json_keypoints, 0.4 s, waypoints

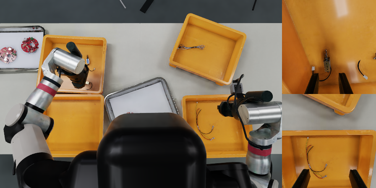R 228 -398 170, 15 -3 -99, -1 -100 3, 65. L 385 287 54, -9 2 -100, 98 -20 -9, 30. Camera 163 -9 998, 15 0 -99, -1 -100 0
{"right": {"points": [209.9, -394.5, 288.7, 228.5, -355.7, 168.7, 227.2, -441.1, 171.4]}, "left": {"points": [395.6, 283.8, 173.4, 409.6, 281.5, 51.7, 360.7, 291.5, 56.2]}}

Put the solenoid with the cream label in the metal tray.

{"left": {"points": [390.6, 283.7, 147.4, 403.5, 281.6, 25.5, 354.8, 291.5, 30.4]}}
